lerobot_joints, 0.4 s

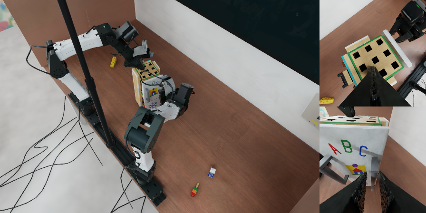R joints 17 89 51 0 -54 -33, 324 -3 195, 20 91 -37, 98 -21 2, 25. L joints -16 77 82 -65 16 23, 294 116 286, 41 -40 -82, -70 -71 0, 0. Camera -168 -549 1070, 38 44 -81, 76 -65 0
{"right_j1.pos": 17.5, "right_j2.pos": 89.0, "right_j3.pos": 50.8, "right_j4.pos": 0.2, "right_j5.pos": -54.1, "right_j6.pos": -33.3, "right_grip.pos": 27, "left_j1.pos": -16.2, "left_j2.pos": 77.0, "left_j3.pos": 82.5, "left_j4.pos": -64.5, "left_j5.pos": 15.7, "left_j6.pos": 23.4, "left_grip.pos": 0}

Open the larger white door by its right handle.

{"right_j1.pos": 17.9, "right_j2.pos": 90.2, "right_j3.pos": 50.1, "right_j4.pos": 1.0, "right_j5.pos": -52.6, "right_j6.pos": -32.4, "right_grip.pos": 27, "left_j1.pos": -16.3, "left_j2.pos": 78.8, "left_j3.pos": 80.2, "left_j4.pos": -66.1, "left_j5.pos": 13.4, "left_j6.pos": 23.4, "left_grip.pos": 0}
